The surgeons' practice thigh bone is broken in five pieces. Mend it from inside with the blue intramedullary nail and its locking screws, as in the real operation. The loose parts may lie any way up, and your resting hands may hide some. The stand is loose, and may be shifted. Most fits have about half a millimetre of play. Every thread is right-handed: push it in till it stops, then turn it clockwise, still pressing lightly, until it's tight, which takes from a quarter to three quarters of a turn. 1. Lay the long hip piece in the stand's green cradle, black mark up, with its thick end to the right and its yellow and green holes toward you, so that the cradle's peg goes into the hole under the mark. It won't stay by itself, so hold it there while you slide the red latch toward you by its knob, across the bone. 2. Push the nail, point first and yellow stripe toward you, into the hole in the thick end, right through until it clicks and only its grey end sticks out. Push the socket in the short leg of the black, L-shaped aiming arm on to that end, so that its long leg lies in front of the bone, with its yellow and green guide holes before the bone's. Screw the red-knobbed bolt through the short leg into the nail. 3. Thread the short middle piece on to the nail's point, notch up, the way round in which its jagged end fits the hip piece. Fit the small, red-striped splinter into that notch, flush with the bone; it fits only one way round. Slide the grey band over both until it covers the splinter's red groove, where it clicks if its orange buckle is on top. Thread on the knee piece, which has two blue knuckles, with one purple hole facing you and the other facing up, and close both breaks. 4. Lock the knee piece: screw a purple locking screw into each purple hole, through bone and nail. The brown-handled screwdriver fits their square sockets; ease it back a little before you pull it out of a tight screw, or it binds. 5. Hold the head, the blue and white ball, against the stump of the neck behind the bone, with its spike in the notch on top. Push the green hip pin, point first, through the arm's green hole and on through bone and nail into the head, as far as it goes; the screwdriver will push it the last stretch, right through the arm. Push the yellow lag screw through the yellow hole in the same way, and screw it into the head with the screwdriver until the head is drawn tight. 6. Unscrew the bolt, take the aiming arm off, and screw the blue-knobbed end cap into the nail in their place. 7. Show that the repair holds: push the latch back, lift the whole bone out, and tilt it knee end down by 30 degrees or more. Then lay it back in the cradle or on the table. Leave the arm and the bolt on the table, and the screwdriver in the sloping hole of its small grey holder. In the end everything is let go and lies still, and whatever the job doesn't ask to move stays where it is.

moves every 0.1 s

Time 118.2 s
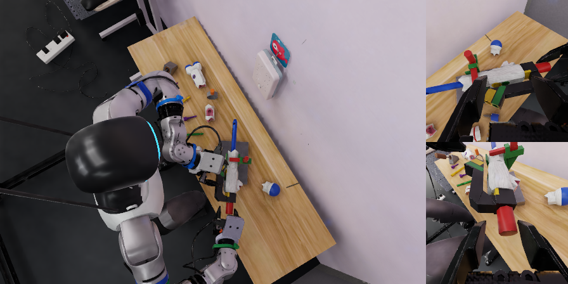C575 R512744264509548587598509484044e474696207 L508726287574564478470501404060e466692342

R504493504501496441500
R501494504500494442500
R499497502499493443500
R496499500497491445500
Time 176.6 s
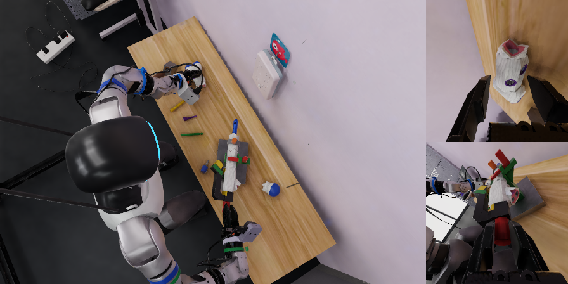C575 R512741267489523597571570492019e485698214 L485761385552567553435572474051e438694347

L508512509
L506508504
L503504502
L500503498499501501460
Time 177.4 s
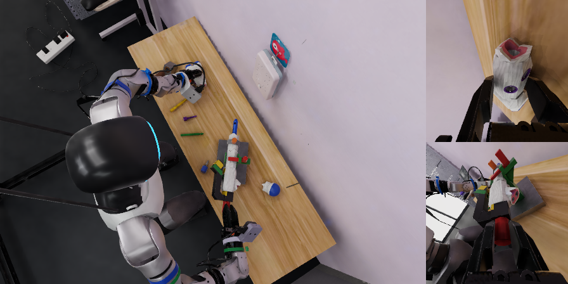C575 R512741267489523597571570492019e485698214 L486763387553566553435572475040e441696346

L501501497
L501501497
hold
hold
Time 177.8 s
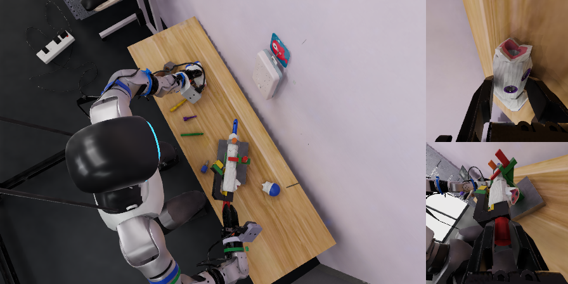C575 R512741267489523597571570492019e485698214 L486763387553566554435572475040e441695346

hold
L502489498
L503477498
L520469484499507506490
L540469469498514510490
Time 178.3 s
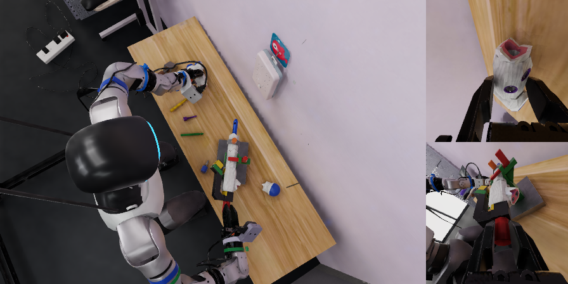C575 R512741267489523597571570492019e485698214 L490757383552571548429567477040e440691349

L551470459499520514490
L552474454499522515490
L549475455500521517490
L548476457500521517490
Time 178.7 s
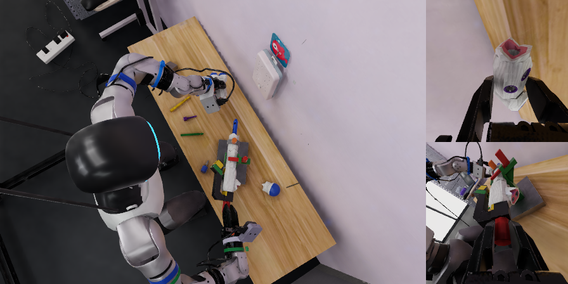C575 R512741267489523597571570492019e485698214 L509748366548582532414551496040e451685352

L545478456499521516490
L544479457499520515490
L526486471500512510490
L512492480500505504490
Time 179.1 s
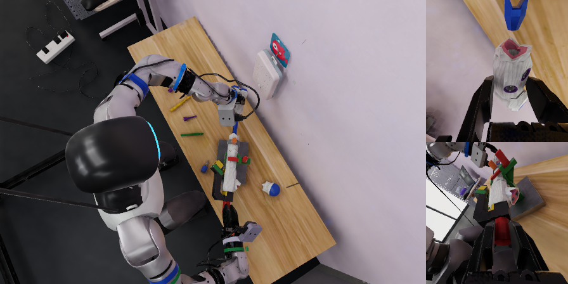C575 R512741267489523597571570492019e485698214 L520743351538590521408536515040e463682349

L503495491
L506492492501500497490
L507493495500500497490
L507493498500500497490
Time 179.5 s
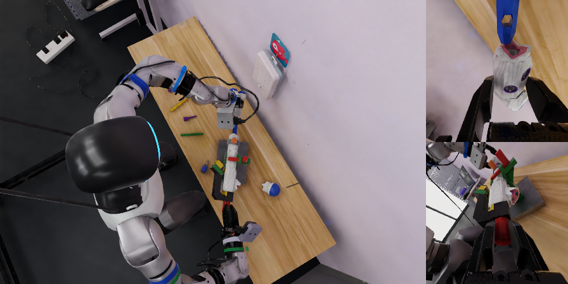C575 R512741267489523597571570492019e485698214 L520743349537591521407534515040e464683349

L507493500500499496490
L508493500500499496490
L508493500500499496490
L508493501500499496490
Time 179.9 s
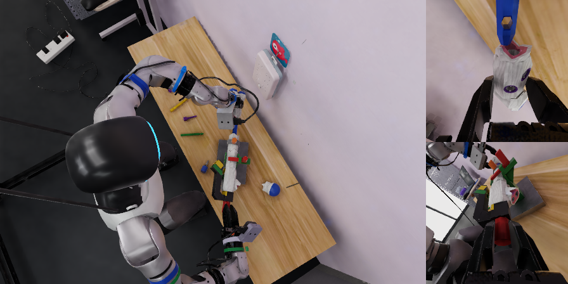C575 R512741267489523597571570492019e485698214 L520743349537591521407534515040e464683349

L507493501500500497490
L506495501
L504496501
L502498501
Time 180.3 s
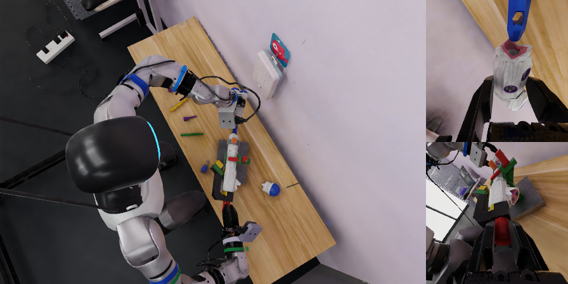C575 R512741267489523597571570492019e485698214 L521742349539590521408536515040e464683349

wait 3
L499500498
L499500496
L498500493
L498500493
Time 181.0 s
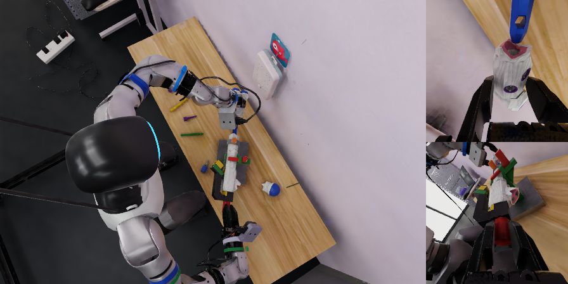C575 R512741267489523597571570492019e485698214 L521741348540589521408537515040e464683349

L498501491
L497502492
L497502492
L497503492
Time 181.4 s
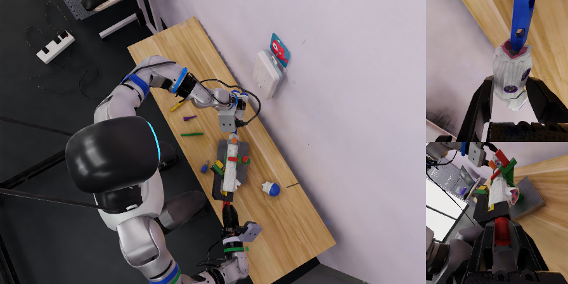C575 R512741267489523597571570492019e485698214 L521741346540589522408537515040e464683348

L497503489499501502490
L497504485
L497504486498502502490
L498503488498503501490
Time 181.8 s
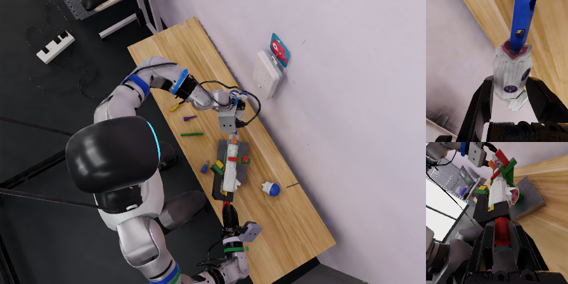C575 R512741267489523597571570492019e485698214 L521741346539589524408537512040e465683348

L498504487498504501490
L498504487497504501490
L498504488497504502490
L498504487497504502490
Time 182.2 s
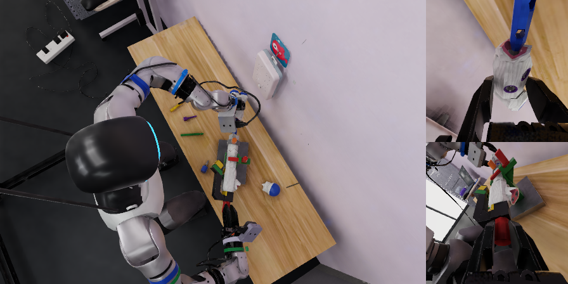C575 R512741267489523597571570491019e485698214 L521740346539589525408537513040e465683348

L498504488497503502490
L499504489498503501490
L499503490498503501490
L499503490498503501490
L498504490498503502490
L498504490498503502490
L498504490498503502490
L499504490498503501490
L499503490498503501490
L499503490498503502490
L498504490497503502490
L499502489498502501490
L500501489499501500490
L499501486
L499502483
L499502483498503501490
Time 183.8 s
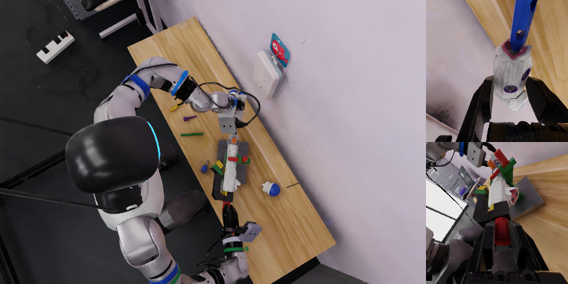C575 R512741267489523597571570491019e485698214 L520740346539588527408538511040e465683348

L500503483497504501490
L500503483497505501490
L500503484497505501490
L500503484497505501490
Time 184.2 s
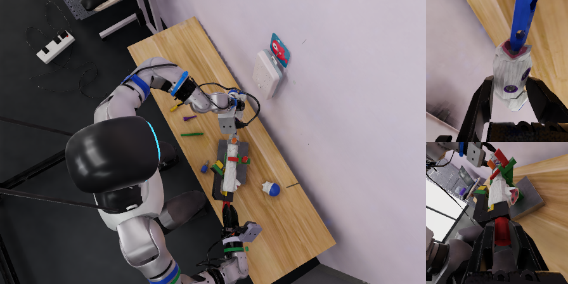C575 R512741267489523597571570491019e485698214 L520740346539588528408538511040e465684348

L500503484496505501490
L500503484496505502490
L500504483496505502490
L500504484496505502490
L500504484496505501490
L500504484496505501490
L500504484496505502490
L500504484496505502490
L501503486498503501490
L501502489499501501490
L500502489
